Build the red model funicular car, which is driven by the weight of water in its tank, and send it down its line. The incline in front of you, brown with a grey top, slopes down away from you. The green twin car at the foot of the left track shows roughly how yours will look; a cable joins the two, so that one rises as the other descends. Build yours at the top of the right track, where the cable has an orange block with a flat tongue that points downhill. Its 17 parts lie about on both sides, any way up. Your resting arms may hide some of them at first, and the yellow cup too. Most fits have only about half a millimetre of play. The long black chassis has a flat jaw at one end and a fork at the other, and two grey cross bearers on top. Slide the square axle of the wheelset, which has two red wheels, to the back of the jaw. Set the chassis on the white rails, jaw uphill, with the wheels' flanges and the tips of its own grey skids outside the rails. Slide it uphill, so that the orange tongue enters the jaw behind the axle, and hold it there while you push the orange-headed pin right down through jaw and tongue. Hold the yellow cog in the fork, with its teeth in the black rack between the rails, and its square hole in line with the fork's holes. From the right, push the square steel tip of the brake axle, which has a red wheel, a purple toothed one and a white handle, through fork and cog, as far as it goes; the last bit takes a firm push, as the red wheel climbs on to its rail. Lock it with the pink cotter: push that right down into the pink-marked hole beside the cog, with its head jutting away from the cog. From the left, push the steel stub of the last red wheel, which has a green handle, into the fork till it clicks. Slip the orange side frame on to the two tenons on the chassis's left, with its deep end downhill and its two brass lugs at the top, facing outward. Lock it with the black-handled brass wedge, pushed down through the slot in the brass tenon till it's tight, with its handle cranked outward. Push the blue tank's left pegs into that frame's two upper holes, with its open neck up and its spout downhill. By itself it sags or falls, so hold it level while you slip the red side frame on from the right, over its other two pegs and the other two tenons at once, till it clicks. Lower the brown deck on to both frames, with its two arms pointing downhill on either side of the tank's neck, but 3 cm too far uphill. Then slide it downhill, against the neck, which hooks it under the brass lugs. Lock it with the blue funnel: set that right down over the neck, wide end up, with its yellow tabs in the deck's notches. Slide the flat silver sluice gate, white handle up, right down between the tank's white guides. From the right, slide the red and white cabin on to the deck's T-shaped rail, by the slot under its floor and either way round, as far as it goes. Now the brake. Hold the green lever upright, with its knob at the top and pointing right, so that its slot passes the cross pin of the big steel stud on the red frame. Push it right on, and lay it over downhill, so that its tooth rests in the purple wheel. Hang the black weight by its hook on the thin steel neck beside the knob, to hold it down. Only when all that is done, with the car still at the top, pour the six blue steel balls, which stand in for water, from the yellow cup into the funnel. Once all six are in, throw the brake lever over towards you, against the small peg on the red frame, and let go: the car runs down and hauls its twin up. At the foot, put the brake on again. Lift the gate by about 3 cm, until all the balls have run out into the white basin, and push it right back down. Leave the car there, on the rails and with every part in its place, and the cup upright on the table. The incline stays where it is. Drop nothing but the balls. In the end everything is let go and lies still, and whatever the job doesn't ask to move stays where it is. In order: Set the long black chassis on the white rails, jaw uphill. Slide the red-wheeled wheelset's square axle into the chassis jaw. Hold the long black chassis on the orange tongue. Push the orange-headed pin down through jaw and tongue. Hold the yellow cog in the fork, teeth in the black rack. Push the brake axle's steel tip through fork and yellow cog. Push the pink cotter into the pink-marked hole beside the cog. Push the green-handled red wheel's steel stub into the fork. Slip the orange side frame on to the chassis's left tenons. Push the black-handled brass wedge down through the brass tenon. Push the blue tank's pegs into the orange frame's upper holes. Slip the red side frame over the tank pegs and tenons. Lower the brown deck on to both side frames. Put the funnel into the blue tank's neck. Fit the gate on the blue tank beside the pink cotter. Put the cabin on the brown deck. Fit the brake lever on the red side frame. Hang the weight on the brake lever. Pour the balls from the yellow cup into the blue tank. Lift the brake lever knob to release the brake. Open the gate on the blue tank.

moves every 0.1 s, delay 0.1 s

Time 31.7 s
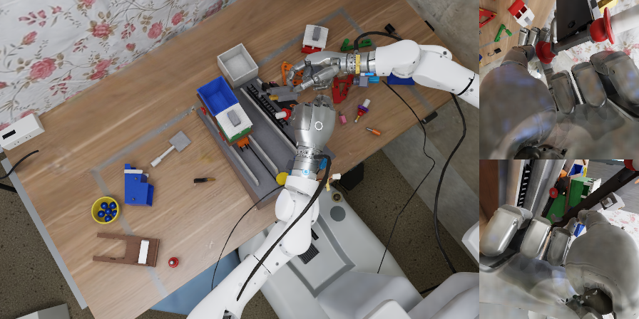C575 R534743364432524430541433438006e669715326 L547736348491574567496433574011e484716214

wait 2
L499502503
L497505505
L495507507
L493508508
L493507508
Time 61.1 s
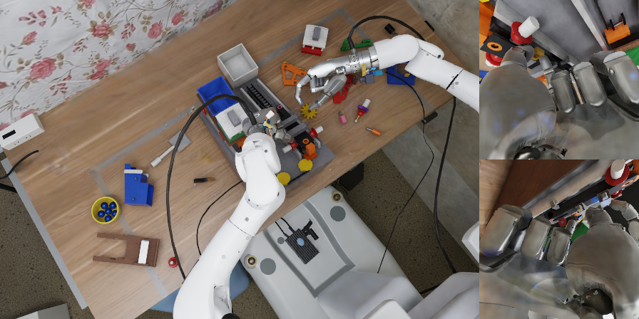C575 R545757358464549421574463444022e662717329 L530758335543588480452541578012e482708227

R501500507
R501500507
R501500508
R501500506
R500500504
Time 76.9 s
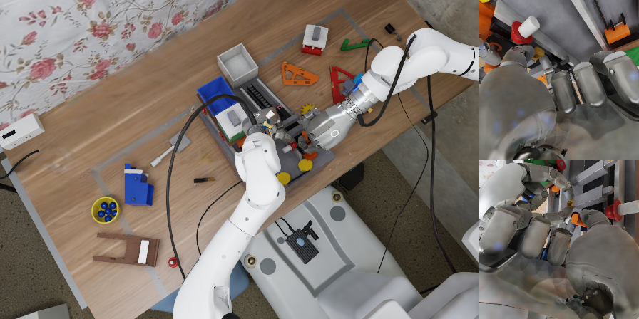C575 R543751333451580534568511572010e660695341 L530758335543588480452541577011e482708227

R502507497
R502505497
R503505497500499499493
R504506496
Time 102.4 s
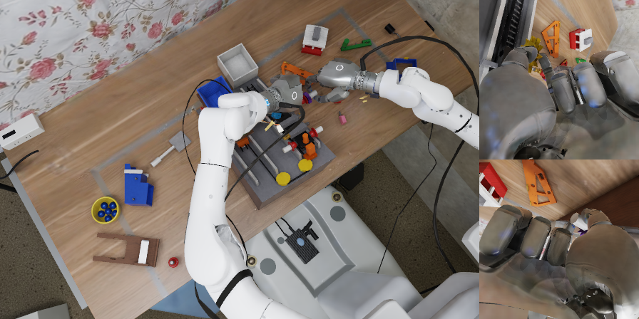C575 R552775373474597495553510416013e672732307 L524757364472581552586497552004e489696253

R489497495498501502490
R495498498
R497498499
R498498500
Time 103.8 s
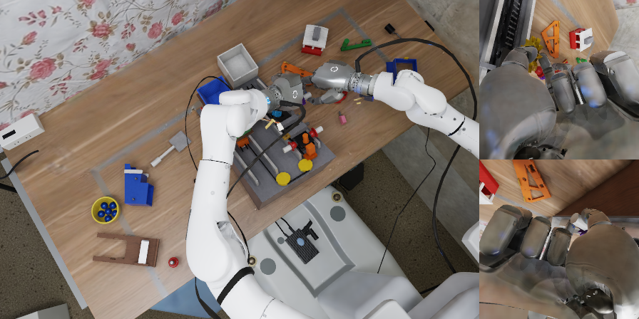C575 R549774371473596494552509415013e670734306 L524758364474581553587496550004e490696254

L500508497500502499498
L500507497
L500507497
L500506497
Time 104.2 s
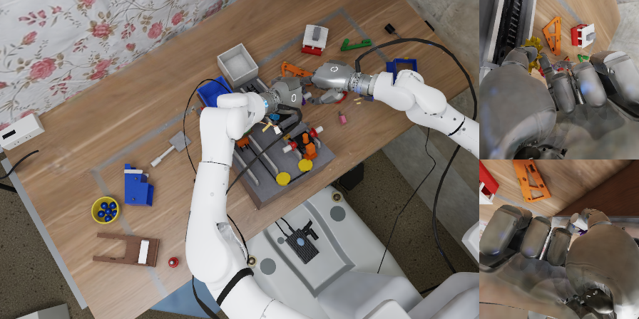C575 R549774371473596494552509415013e670734306 L524760363476581553587495548004e489696254

L501507497
L501507497
L501507497
L500505498
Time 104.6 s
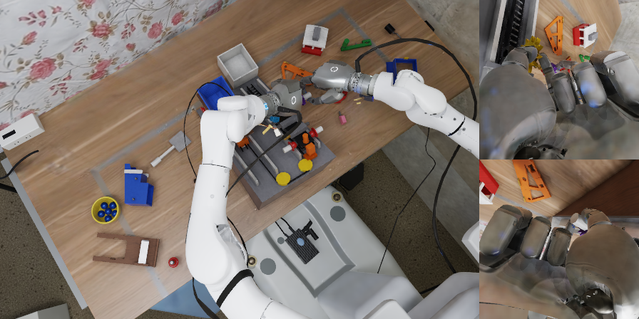C575 R549774371473596494552509415013e670734306 L525762362476581553587495548004e489697253

L500504498
L500503498
L501503498
L501503498
L500503498
L500503498
L500503498
L500503498
L501503498
L501503498
L500503498
L500503498
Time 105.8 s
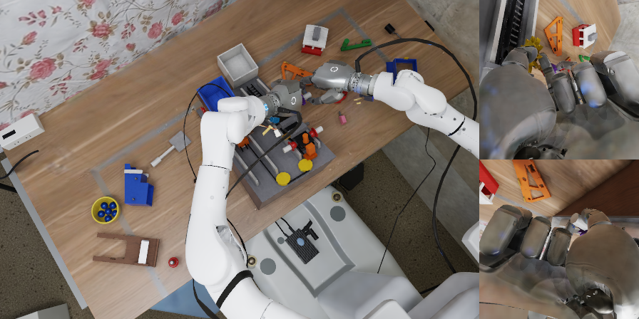C575 R549774371473596494552509415013e670734306 L525762363475581554587494548004e489698252

L502506497
L503510495
L503512494
L504514493
L504515492
L505518491
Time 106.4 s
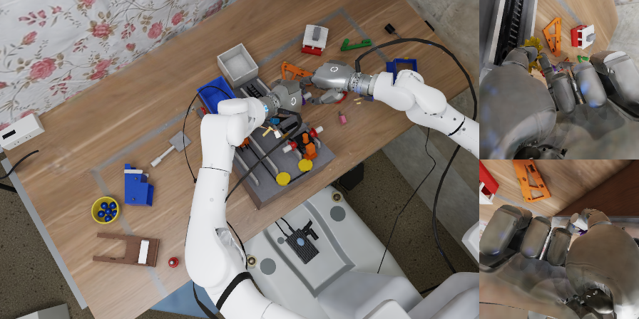C575 R549774371473596494552509415013e670734306 L525762363475580555587493549004e489699251

L505520490
L505521488
L506520488497501500499
L506520488497501500499
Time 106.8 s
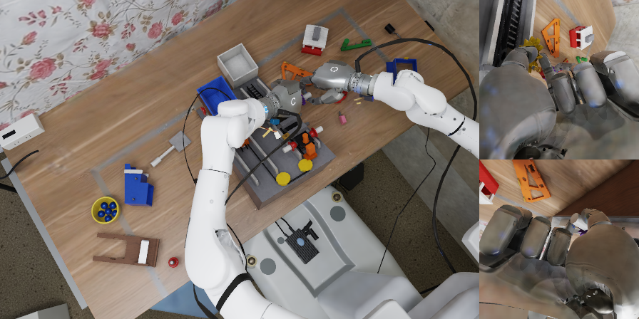C575 R549774371473596494552509415013e670734306 L525763363475579557587492549004e488699250

L506520488496501500499
L506520487496501501499
L506520487496501501499
L506520487495501500499
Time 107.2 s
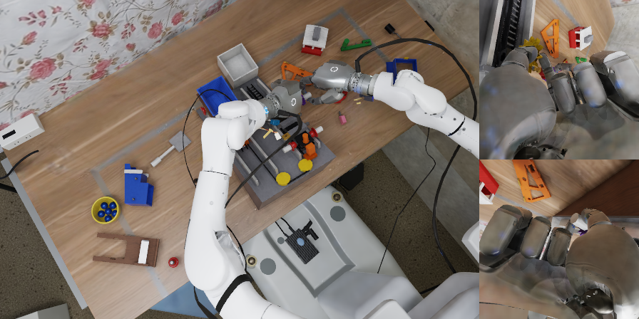C575 R549774371473596494552509415013e670734306 L525763363475578557587492549004e488700250

L506520487495501500499
L506520487495501500499
L506520487495501500499
L506520487495502500499
L506520487495502500499
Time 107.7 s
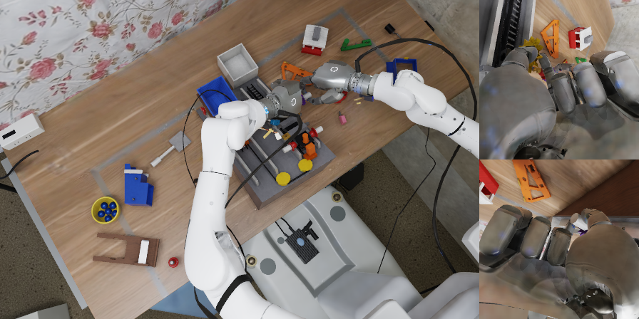C575 R549774371473596494552509415013e670734306 L525763364475578557587492549004e488700250

L506520487495501500499
L506520487495501501499
L500500500500500500499
hold
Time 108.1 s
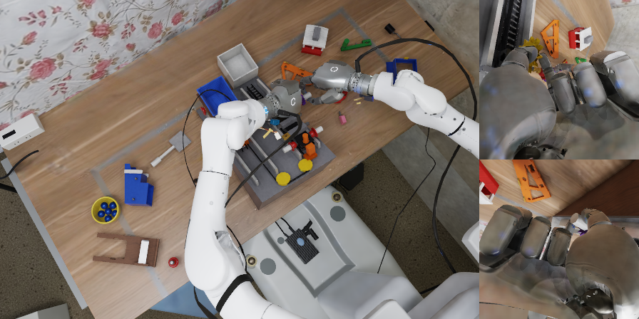C575 R549774371473596494552509415013e670734306 L525763364475578557586492550004e488700250

L499498500
L500498500
hold
L500496503
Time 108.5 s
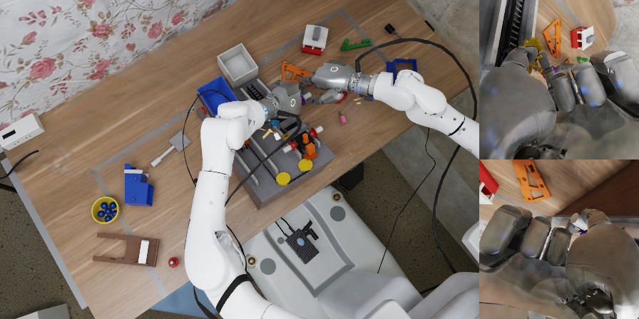C575 R549774371473596494552509415013e670734306 L525764363475579556587493549004e488700250

L499495504
L500495504
L500495503
L500496502
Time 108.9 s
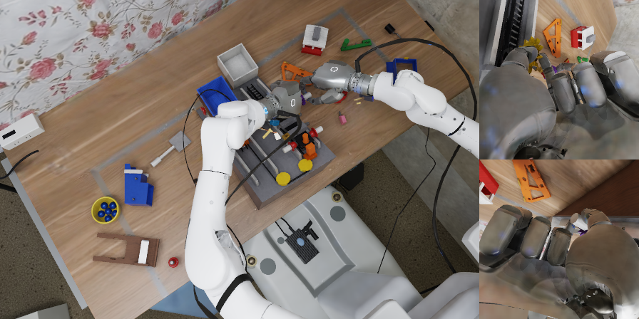C575 R549774371473596494552509415013e670734306 L525764363475579556587493549004e488700250

L500497502
L500498501
hold
hold
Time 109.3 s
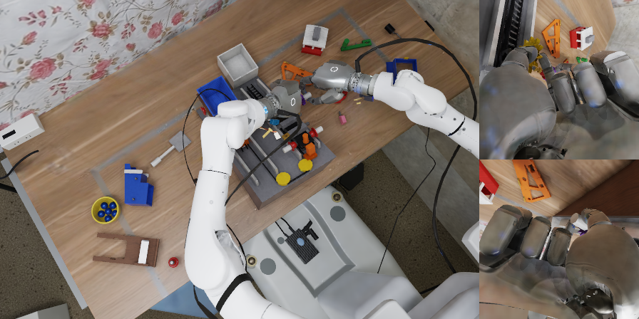C575 R549774371473596494552509415013e670734306 L524763363475579556587492549004e488700250

hold
L500498500501499499499
L500497499
L500499497502499499499
L501500496502499499499
L501502496
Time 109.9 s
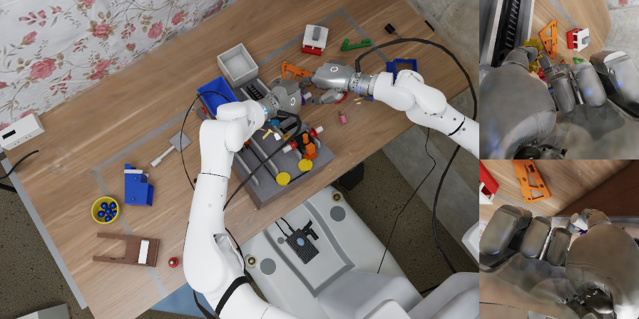C575 R549774371473596494552509415013e670734306 L524761363475578558586490551004e488700249

L501504496
L501505496
L500506496
L501507496
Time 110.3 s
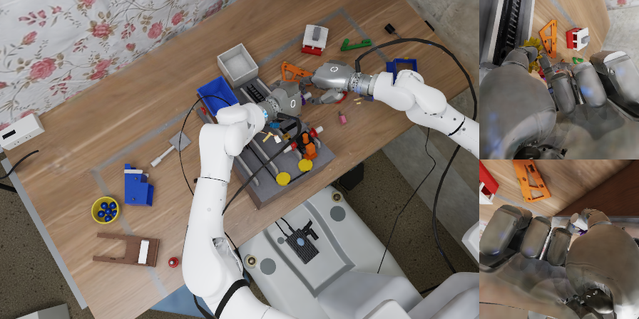C575 R549774371473596494552509415013e670734306 L525762362475577558585489551004e487702247

L501507497
L501506497
L501506497
L501506497
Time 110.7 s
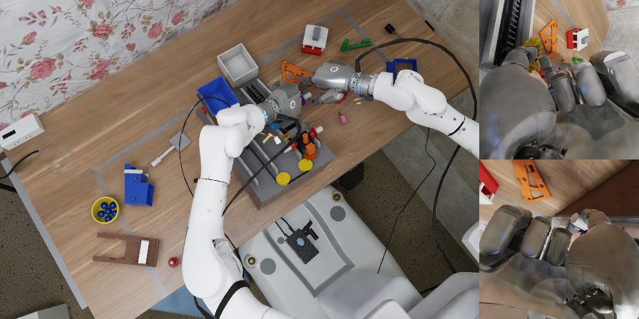C575 R549774371473596494552509415013e670734306 L525762363475577559585489551004e487702246

L502505497
L502505496
L502505497
L502505497
L501502499
hold
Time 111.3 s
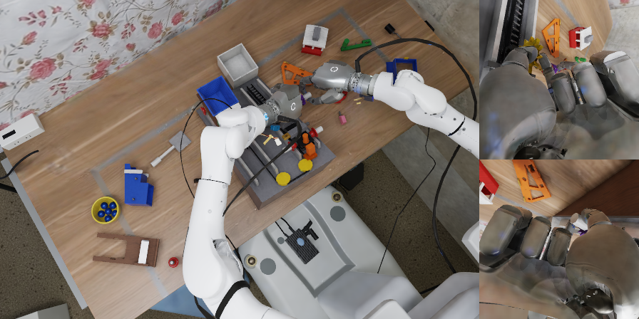C575 R549774371473596494552509415013e670734306 L525764361475578558585490551004e487703246

hold
L500502499
L502504498
L502506497
L502507497
L502507497
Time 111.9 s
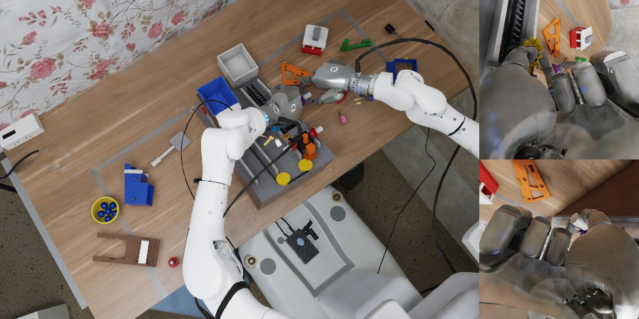C575 R549774371473596494552509415013e670734306 L525765361475577558585489551004e487704245

L503508496
L503509495
L503508496
L502505497
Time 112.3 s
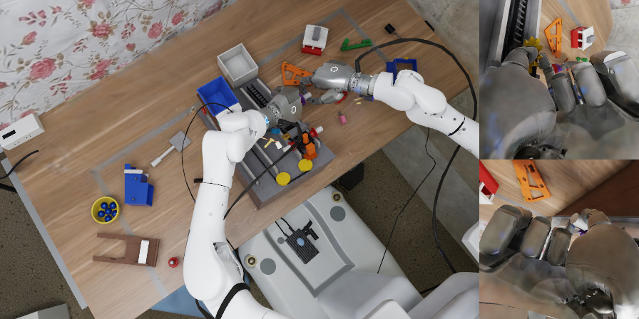C575 R549774371473596494552509415013e670734306 L526767361475577558585489551004e487704245

L502503498
L501502498
L501501498
hold
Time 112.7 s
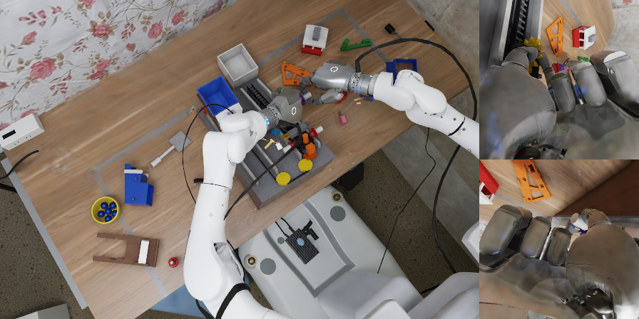C575 R549774371473596494552509415013e670734306 L526768360475577558585489551004e487705245

hold
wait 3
L499499500500502500499
L500499500
hold
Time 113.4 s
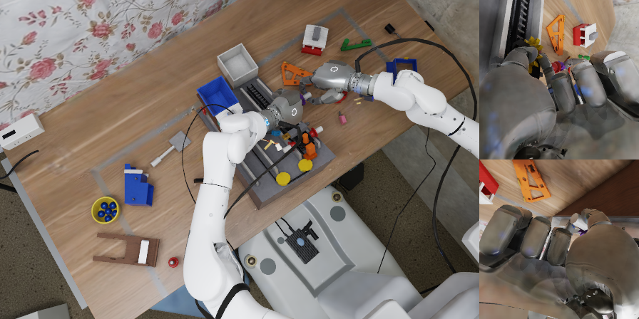C575 R549774371473596494552509415013e670734306 L526768359476578558586489550004e487705245

L499499502
L500499502
hold
L500500501
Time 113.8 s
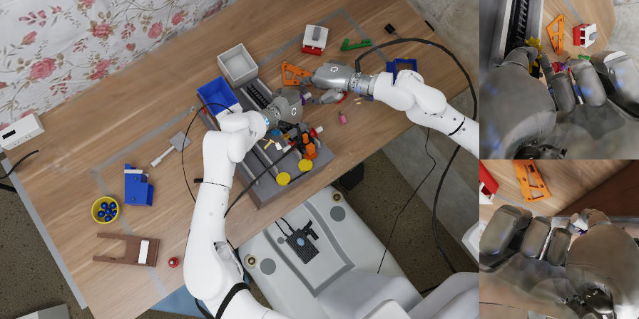C575 R549774371473596494552509415013e670734306 L526768360476578558586490550004e487704245

hold
L499500500
hold
hold
